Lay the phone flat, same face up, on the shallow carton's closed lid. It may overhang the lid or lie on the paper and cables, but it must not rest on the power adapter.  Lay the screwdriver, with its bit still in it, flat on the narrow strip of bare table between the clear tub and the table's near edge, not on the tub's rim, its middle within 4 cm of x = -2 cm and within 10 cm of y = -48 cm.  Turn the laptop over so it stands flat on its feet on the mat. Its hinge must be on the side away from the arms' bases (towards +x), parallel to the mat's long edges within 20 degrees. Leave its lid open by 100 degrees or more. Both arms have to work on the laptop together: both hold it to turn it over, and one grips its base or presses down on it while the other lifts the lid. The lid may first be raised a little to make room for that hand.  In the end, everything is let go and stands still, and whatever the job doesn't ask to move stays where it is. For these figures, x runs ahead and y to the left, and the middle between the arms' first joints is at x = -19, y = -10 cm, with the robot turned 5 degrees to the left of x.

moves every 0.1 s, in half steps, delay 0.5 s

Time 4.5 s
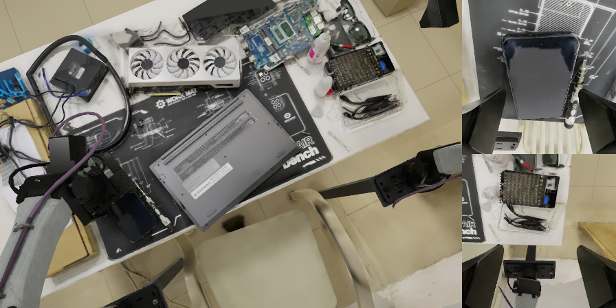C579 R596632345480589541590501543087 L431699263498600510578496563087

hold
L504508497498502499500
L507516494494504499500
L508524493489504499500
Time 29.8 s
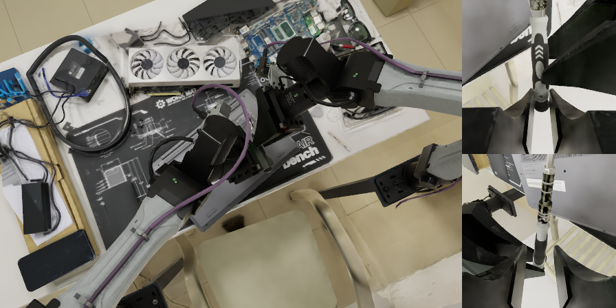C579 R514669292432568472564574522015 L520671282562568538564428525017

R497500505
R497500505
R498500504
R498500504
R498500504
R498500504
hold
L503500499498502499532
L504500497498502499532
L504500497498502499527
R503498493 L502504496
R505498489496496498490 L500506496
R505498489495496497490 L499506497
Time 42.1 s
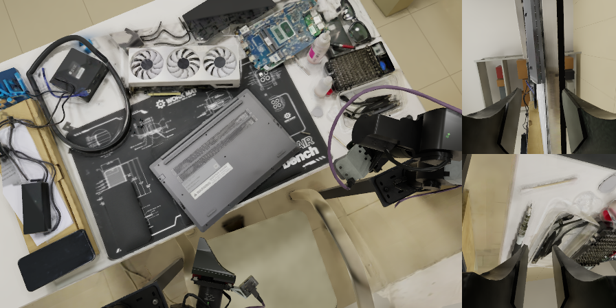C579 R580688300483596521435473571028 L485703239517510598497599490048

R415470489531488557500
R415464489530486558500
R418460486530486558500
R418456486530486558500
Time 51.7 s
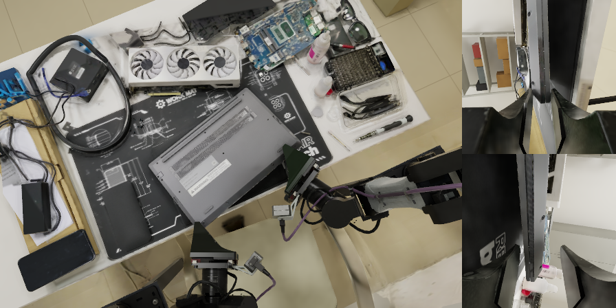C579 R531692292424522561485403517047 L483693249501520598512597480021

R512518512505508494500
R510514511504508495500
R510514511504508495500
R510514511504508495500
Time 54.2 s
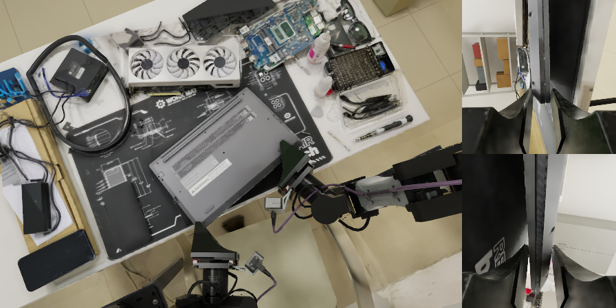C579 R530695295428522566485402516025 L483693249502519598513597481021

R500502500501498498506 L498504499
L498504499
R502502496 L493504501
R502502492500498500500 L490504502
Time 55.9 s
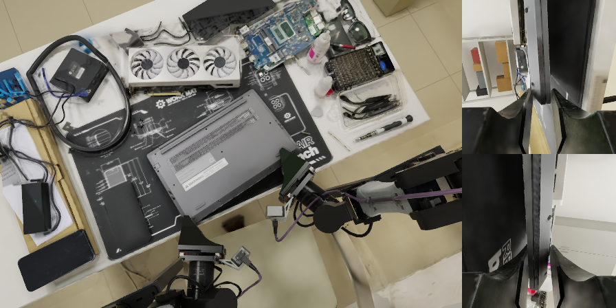C579 R530695290426521564488402518022 L475694253503523597508597477022

R498502453499498506500 L470496530500498504500
R501502461 L481496522
R500502462497496505500 L486494520
R500502462497496505500 L488494521503502499500
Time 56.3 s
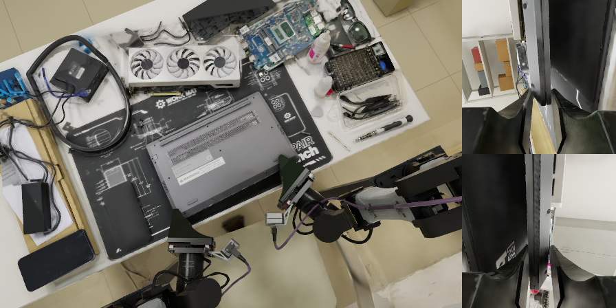C579 R529694285425520563491402519022 L468694257502524597505597475022

R500502462497496505500 L491494518
R502502463497496505500 L494492517
R502502463496494505500 L497492516
R503502466496494505500 L499492513
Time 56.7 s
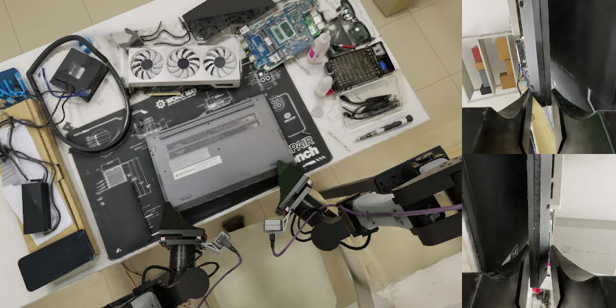C579 R528694283425518564493402519022 L464694261500526597502597474022

R502502468496494505500 L502492510504500495500
R506502474496494503500 L507492503504500495500
R506502478 L512492499505500494500
R509502482497496501500 L516492494505500494500
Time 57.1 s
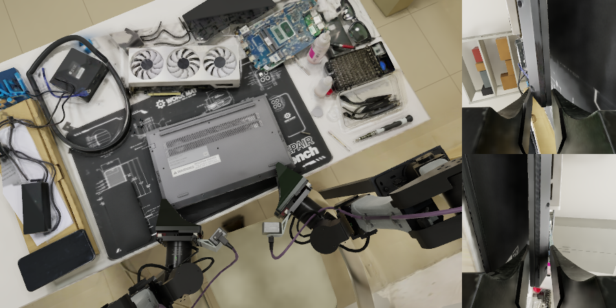C579 R527694281425517564494402518022 L462694263500527596500596473022

R510502483 L514492493505500494500
R509502482 L511492494505498494500
R507502481497496501500 L510494498504498495500
R506502483496496503500 L507494499504498495500
R506502483496496503500 L507494499504498495500
R504502482496494503500 L507494499504498495500
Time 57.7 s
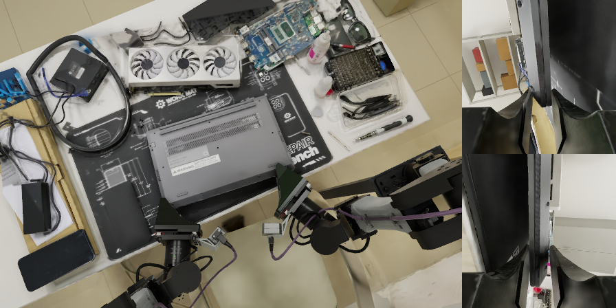C579 R527694281425517564494402518022 L462694263500526596501596474022

R504502482496496503500 L506492501504498495500
R502502486496496503500 L505492504
R502502486495496502500 L503492504
R502502486495496502500 L503492504
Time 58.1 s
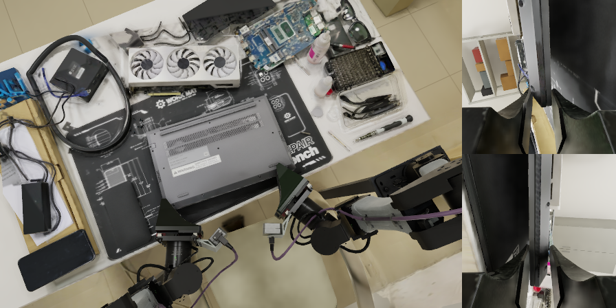C579 R527694281425517564493402518022 L462694262501526597501596474022

R502502486496496503500 L503492504
R502502486496496503500 L503492504
R502502486496496503500 L503492504
R502502486496496503500 L503494504
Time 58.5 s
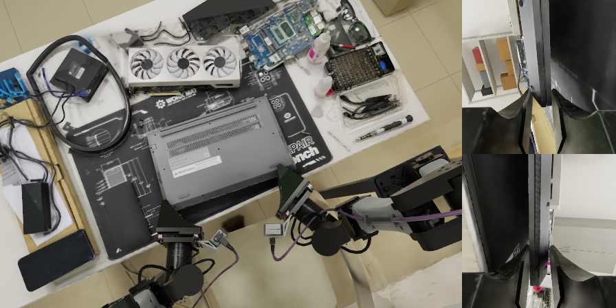C579 R528694281425517564493402518022 L463694262500526597501597474022

R502502486495496502500 L503494504
R502502486495496502500 L503494504
R502502486496496503500 L503494504
R502502486497496501500 L503494504
R502502486497496501490 L505494504502500496527
R502502486497496501490 L505494503502500496527
R501500487495496502490 L506498501500502500517
R501498487496496503490 L497516492492506507500
R501500487496496503490 L494518493492506507500
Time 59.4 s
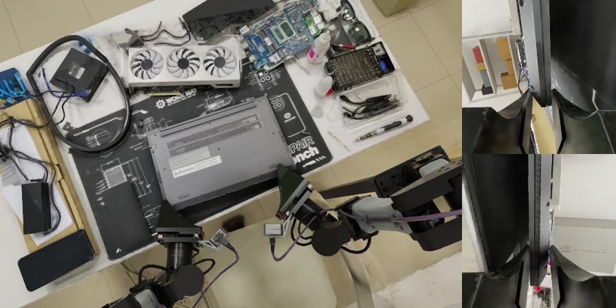C579 R528694281425517564493402518022 L463694262500525597501597475022

R501500487496496503490 L494516493492506507500
R501496489496496503490 L497514479490512511500
R500494491496496503490 L497510463489518515500
R499494493496496503490 L495508460485518522500
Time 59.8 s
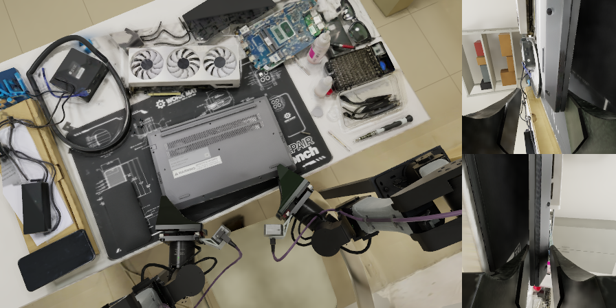C579 R528695280425517564493402518022 L464691263499521598506598479049

R496490494494496504490 L493508463485514528500
R495488497494498504490 L488508468486510531500
R492486498494496504490 L485508466486508533500
R490488498495496502490 L479508464487510536500
R490488498494496504490 L479506464487510536500
R488490497494496504490 L484504464491508524500
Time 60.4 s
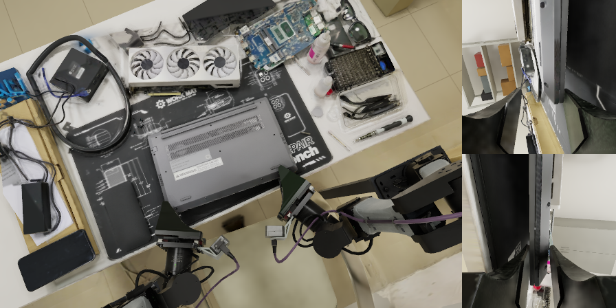C579 R529695280425517564493402517022 L466691259508526596501597474049

R488490497494496504490 L489506462492506512500
R488490497494496504490 L492520470491498500500
R488490497494496504490 L492526479492492485500
R490490498496496505490 L494524490494484475500
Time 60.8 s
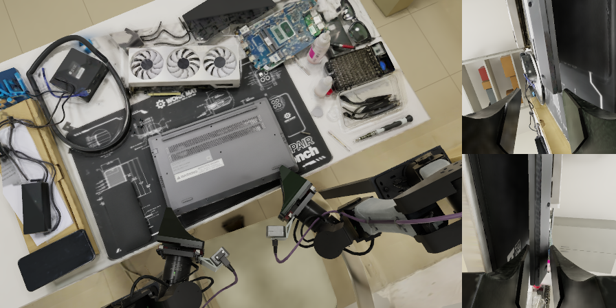C579 R529694280425517564493402517022 L467690254514531594491595470049

R490490498496496505490 L500520496496482465500
R490492498496498503490 L509512500498480457500
R490492498 L517504501497478450500
R491492496 L529496505496474447500
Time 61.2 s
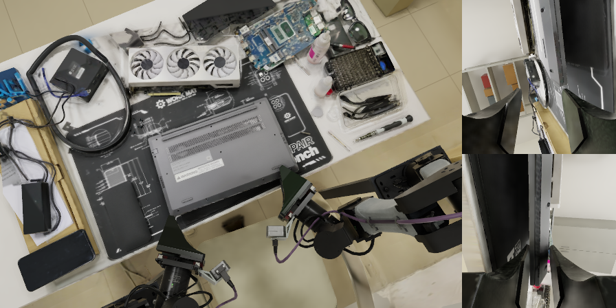C579 R529694280425517564492402518022 L469687251519529594496596471049

R491494496 L537494506494472446500
R491494496 L537498506493470450500
R492494494 L528508502489468457500
R492494494 L522516499489468462500
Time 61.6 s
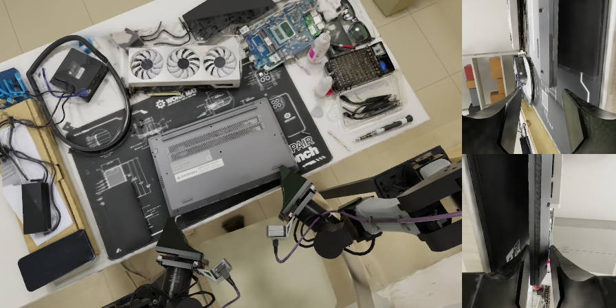C579 R529694280425518564492402518022 L469689250517527595515594470049

R492494494 L521518499490468464500
R491494496 L518520500492468465500
R492494494 L518518500494468466500
R492496494 L506520496494470455500
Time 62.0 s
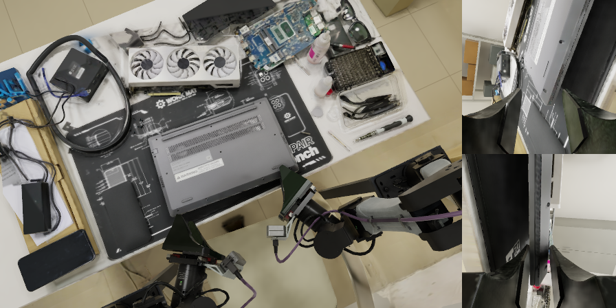C579 R529694280425518564492402518022 L478684253513523596548584473049

R492496494 L492522494495472445500
R493496497 L482524491494468420500
R493496497 L479520492493466397500
R494496495 L477518492494462380500
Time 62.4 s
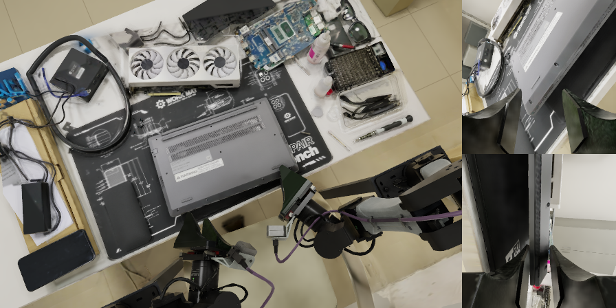C579 R529694280425518563492402518022 L484683254505523597571568480049

R494496495 L475526493493462373500
R494496495 L479532492491462370500
R493496497 L483530494491464368500
R493496497 L491524496492464362500
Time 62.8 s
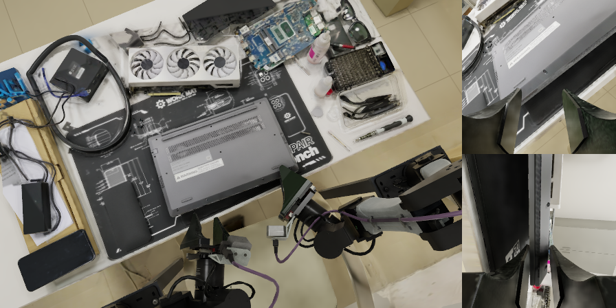C579 R529694280425518563492402518022 L487683254503523597594533489049

R494496495 L495522496494466358500
R494496495 L497520496494470371500
R494496495 L499516497495474385500
R493496497 L510518502497482417500
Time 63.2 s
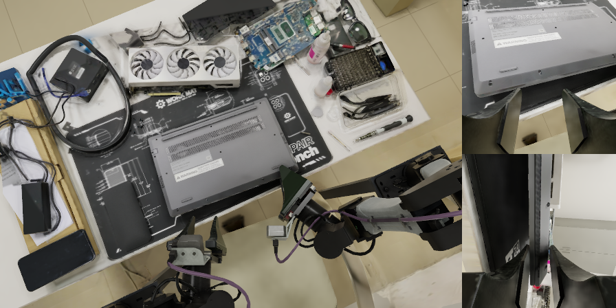C579 R529694280425518563492402518022 L484683253500522597594467508049

R493496497 L521526508498488444500
R494496495 L528534511499490464500
R494496495 L532530513503492470500
R494496495 L539522516506492469500
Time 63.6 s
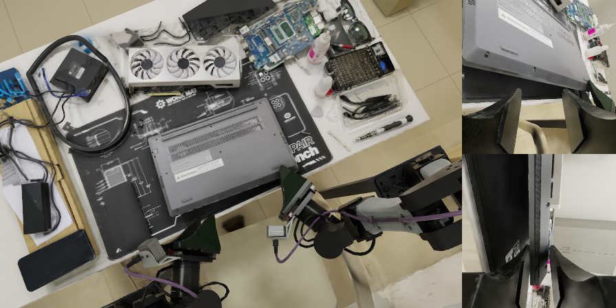C579 R529694280425518563492402518022 L484684253500523597553417519049

R493496497 L545512521509490467500
R493496497 L549506523510490465500
R494496495 L543506520510490469500
R494496495 L534508516508490473500
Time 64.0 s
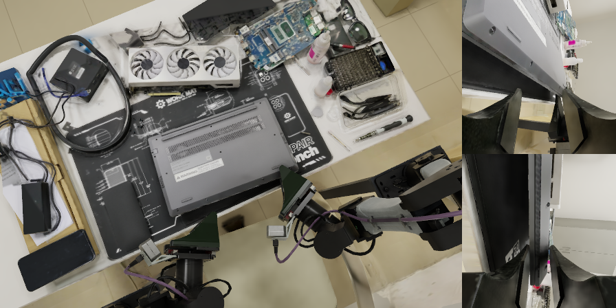C579 R529694280425518563492402518022 L487688254500523597532408522049

R494496495 L520508509506492483500
R493496497 L514512507504492486500
R493496497 L511516505502494492500
R494496495 L514524504501494494500
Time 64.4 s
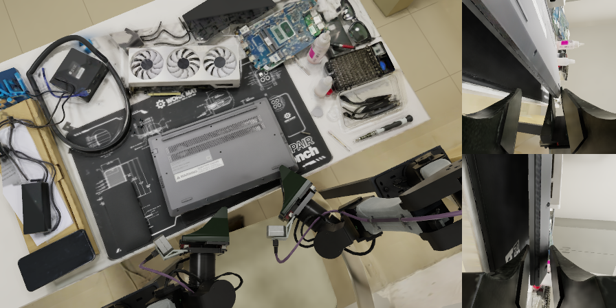C579 R529694280425518563492402518022 L495690258500519598517403519049

R494496495 L514526504500496496500
R494496495 L512528503502496496500
R493496497 L512528503501496498500
R493496497 L508524502501496498500
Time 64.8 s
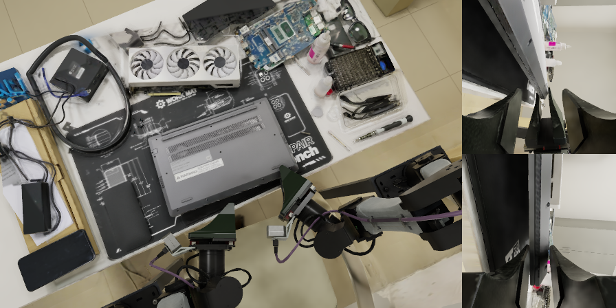C579 R529694280425518563492402518022 L499689260499515599505401515049

R494496495 L505520498
R494496495 L500522496
R494496495 L497526496497498507500
R493496497 L497528496496498509500
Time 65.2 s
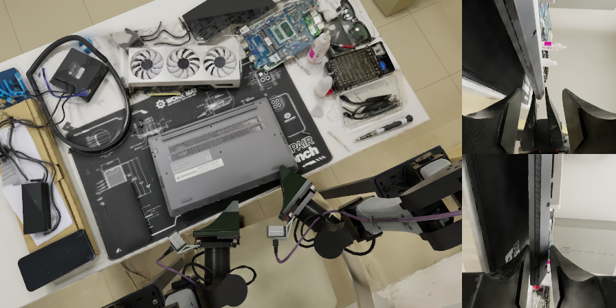C579 R529694280425518563492402518022 L501690261498514599500401514049

R493496497 L497530496496498509500
R493496497 L497526496496498509500
R494496495 L497522496496500509500
R494496495 L496514498496500509500
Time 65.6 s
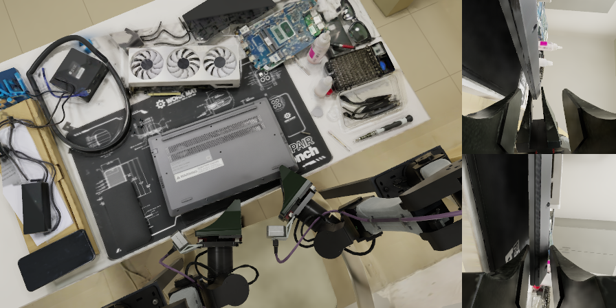C579 R529694280425518563492402518022 L502689262498512599496401512049

R494498495 L496510498497500507500
R496498498 L498508499
R496498498
hold
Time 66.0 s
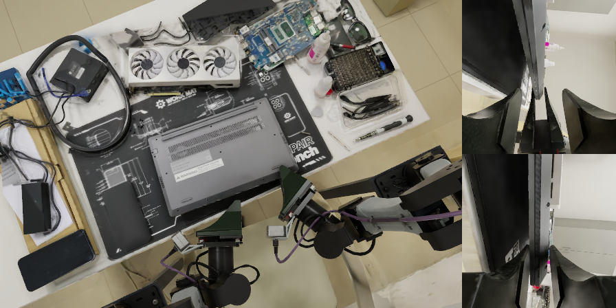C579 R529694280425518563492402518022 L502691261497513599497401513049

hold
L500496500
L502496501
L502496501
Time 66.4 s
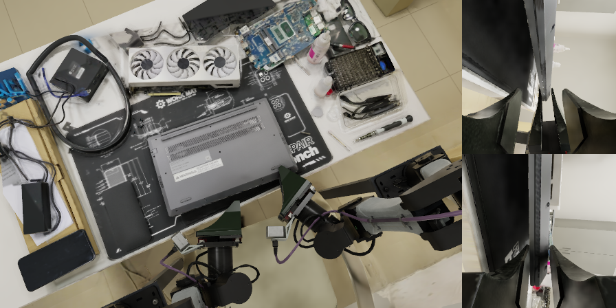C579 R529693279424518563492402519022 L502693261496514599501401514049

L502496501
L502496501
L500496500
L500496500
L498500519501490498500
L494502537501480498500
L485506555501474498500
L471516562498472504500
L466526544498478510500
L470530537497482512500
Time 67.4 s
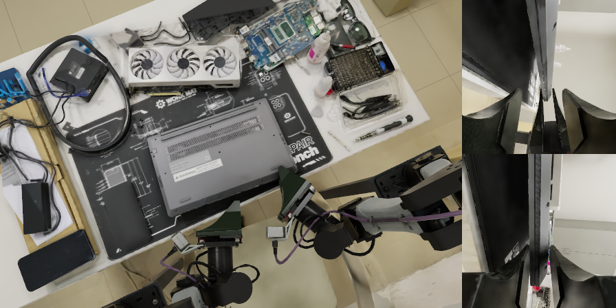C579 R528693279424518563492402519022 L502693261496514599501401514049

L473528534496484509500
L476524537497484507500
L477520529497488507500
L479524521496490509500
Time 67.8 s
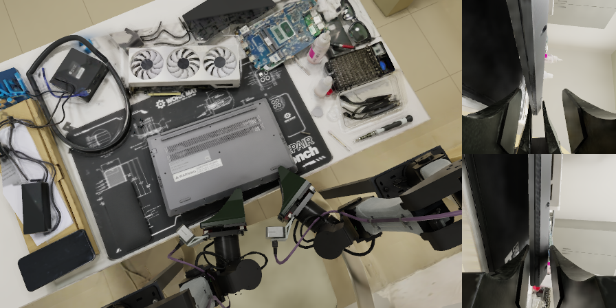C579 R528693279424518563492402519022 L502691270485513598494401512049

L481524517496490509500
L481522522497490507500
L481522522497490507500
L479524521497490507500
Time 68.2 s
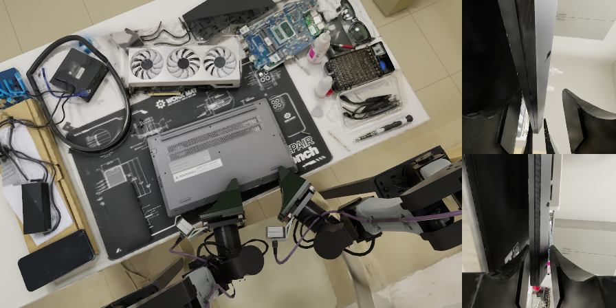C579 R528693279424518563492402519022 L500692275479513597494401512048

L482524520497490507500
L483522518497492507500
L483520512497494507500
L484520506497496507500
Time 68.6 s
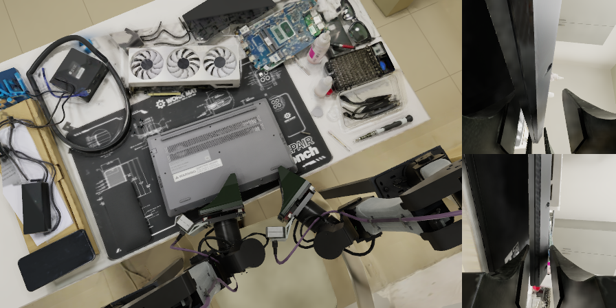C579 R528693279424518563492402519022 L499693277477514596494401512048

L486520507497496507500
L486520507497496507500
L486520507497496507460
L487518505497496507460
